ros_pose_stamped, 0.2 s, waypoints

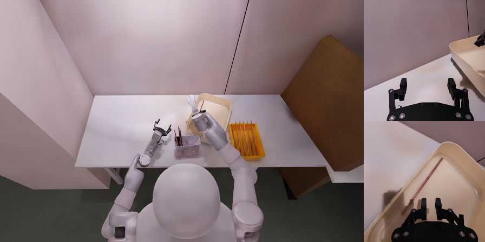R 667 -123 134, 74 -9 -67, 23 -90 37, 15. L 588 97 137, 90 -43 8, -39 -88 -26, 69. Camera -81 16 1206, 54 -2 -84, -4 -100 0
right_pose: {position: {x: 0.6672, y: -0.1235, z: 0.1341}, orientation: {x: 0.896, y: 0.183, z: 0.384, w: 0.127}}
right_gripper: {position: 0.0151}
left_pose: {position: {x: 0.5877, y: 0.0972, z: 0.1374}, orientation: {x: 0.638, y: -0.234, z: 0.731, w: 0.066}}
left_gripper: {position: 0.0694}

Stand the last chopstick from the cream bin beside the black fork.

right_pose: {position: {x: 0.6684, y: -0.1226, z: 0.1143}, orientation: {x: 0.923, y: 0.105, z: 0.357, w: 0.094}}
right_gripper: {position: 0.0154}
